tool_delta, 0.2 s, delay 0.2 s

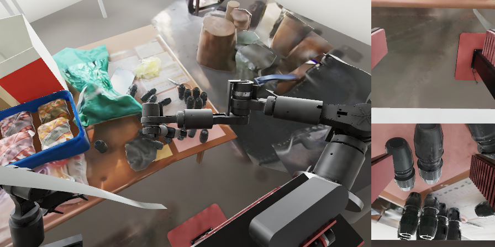R -28 927 512, 22 86 46, -96 10 27, 71. L -423 868 147, 1 100 -1, 86 -1 51, 86. Camera 1036, 2 85 52, 100 -2 0

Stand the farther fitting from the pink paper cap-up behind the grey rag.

R502500512501498498503 L500500500500500500500
